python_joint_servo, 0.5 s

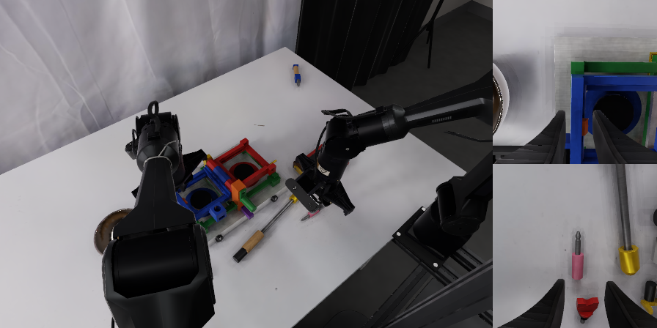R joints 32 91 -49 -1 51 -47, 208 -132 65, 4 0 -100, 100 -6 4, 34. L joints -28 115 -93 2 63 -28, 401 123 108, 15 -2 -99, 4 -100 3, 23. Camera 0 227 697, 49 -37 -79, -60 -80 0
right.servo_j([0.558, 1.597, -0.856, -0.011, 0.888, -0.827])
right.gripper.move(0.034)
left.servo_j([-0.484, 2.002, -1.619, 0.027, 1.098, -0.483])
left.gripper.move(0.023)

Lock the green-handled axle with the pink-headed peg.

right.servo_j([0.528, 1.612, -0.831, 0.025, 0.875, -0.888])
right.gripper.move(0.036)
left.gripper.move(0.022)
